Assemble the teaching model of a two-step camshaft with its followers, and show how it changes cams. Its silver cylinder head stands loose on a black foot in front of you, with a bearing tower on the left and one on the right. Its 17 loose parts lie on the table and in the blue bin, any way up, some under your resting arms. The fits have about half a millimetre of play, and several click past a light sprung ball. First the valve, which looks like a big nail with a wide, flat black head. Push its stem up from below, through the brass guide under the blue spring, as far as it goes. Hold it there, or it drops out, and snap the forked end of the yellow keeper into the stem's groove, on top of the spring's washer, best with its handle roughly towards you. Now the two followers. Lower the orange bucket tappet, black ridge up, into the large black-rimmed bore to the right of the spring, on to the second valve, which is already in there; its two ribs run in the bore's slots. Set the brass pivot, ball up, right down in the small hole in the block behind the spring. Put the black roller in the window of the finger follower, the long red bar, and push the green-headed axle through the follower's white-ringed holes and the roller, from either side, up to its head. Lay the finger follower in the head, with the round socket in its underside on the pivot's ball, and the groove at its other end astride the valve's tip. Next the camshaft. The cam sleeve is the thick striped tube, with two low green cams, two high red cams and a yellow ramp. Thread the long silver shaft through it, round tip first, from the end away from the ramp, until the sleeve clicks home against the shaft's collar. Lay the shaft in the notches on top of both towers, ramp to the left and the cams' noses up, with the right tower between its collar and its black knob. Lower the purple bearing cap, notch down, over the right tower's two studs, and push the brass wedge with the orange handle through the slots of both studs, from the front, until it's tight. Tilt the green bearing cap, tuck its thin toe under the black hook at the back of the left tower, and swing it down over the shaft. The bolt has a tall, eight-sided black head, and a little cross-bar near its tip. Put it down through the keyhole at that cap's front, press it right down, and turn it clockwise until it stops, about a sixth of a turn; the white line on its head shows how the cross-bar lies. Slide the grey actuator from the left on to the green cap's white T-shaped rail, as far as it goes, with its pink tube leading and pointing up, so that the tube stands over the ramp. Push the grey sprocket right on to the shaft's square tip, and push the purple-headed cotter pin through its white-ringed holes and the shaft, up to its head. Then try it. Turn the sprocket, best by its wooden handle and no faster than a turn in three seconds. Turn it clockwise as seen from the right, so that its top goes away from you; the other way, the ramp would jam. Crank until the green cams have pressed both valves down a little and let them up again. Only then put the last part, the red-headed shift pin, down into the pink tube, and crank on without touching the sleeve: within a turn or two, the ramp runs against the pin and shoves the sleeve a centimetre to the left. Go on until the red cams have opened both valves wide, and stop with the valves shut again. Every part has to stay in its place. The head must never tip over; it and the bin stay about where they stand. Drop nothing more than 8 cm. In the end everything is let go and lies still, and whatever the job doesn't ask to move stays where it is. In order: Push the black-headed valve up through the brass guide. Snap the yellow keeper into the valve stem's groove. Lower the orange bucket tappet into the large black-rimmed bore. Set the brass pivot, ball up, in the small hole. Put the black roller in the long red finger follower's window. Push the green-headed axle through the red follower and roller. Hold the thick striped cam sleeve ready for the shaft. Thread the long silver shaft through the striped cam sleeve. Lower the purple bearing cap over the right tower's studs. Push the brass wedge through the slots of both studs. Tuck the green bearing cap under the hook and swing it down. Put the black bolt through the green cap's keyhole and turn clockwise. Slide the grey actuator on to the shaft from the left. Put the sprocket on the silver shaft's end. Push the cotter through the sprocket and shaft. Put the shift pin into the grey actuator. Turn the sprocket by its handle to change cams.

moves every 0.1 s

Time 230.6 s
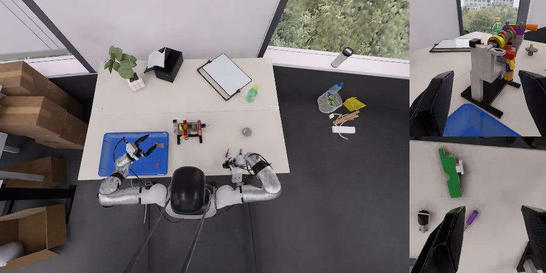C573 R537745283485599503402486484051e569679255 L440713310574505567567501426060e410685246

R534528488499495485500
R525521491499496489500
R512512494499497494500
R505507495498498498500
